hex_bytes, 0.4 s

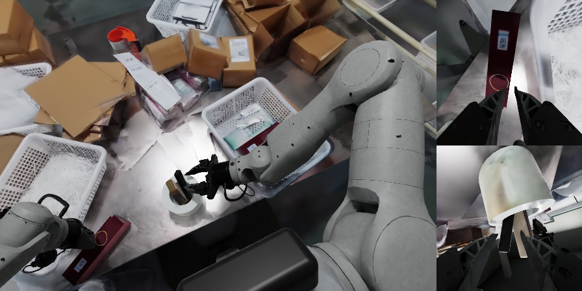R -102 683 167, -91 42 -6, -8 -29 -95, 49. L -392 715 9, 0 100 1, -91 0 42, 20. Camera 808, 0 92 39, 100 0 0

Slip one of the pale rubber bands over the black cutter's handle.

80480073D7FF800803639800800800800800800C37
